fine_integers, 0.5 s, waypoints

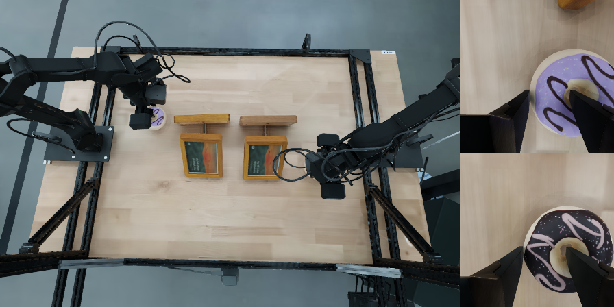R -93 -270 53, -1 15 -99, 100 0 -1, 39. L 108 267 51, 0 -15 -99, -100 0 0, 36. Camera -299 -6 884, 30 1 -95, 2 -100 -1
-9297,-26954,5265,-21411,-21380,-1493,3854,10841,26675,5107,21425,-21351,1610,3619

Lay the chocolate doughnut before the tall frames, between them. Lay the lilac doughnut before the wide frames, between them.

-18497,-17028,5576,-21448,-21386,-1317,0,18551,15935,5414,21456,-21390,1706,0
